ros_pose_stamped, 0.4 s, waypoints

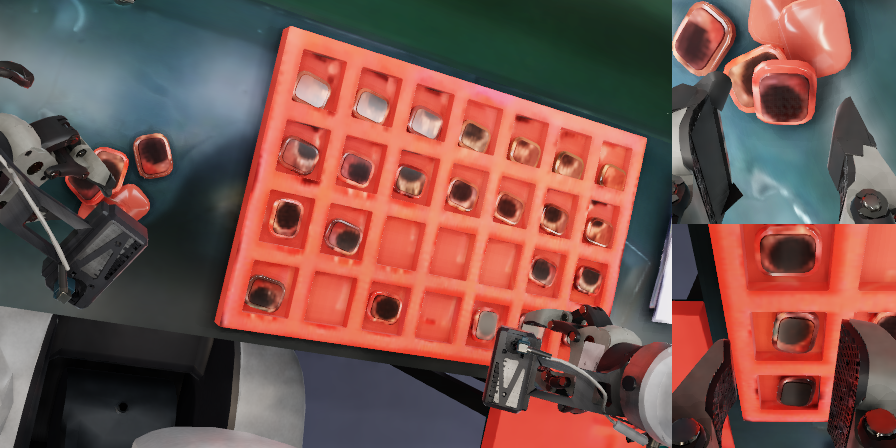R 187 -264 108, 0 0 -100, 100 1 0, 39. L 241 201 58, -2 -62 -79, -85 43 -32, 38. Camera 254 252 709, 1 -41 -91, 22 -89 40
right_pose: {position: {x: 0.1869, y: -0.2639, z: 0.1080}, orientation: {x: -0.703, y: -0.711, z: 0.000, w: 0.000}}
right_gripper: {position: 0.0395}
left_pose: {position: {x: 0.2408, y: 0.2011, z: 0.0577}, orientation: {x: 0.454, y: -0.829, z: 0.283, w: 0.164}}
left_gripper: {position: 0.0380}

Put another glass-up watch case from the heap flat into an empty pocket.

right_pose: {position: {x: 0.1870, y: -0.2638, z: 0.1081}, orientation: {x: -0.702, y: -0.712, z: 0.000, w: 0.001}}
right_gripper: {position: 0.0393}
left_pose: {position: {x: 0.2458, y: 0.1886, z: 0.0234}, orientation: {x: 0.451, y: -0.833, z: 0.276, w: 0.163}}
left_gripper: {position: 0.0351}
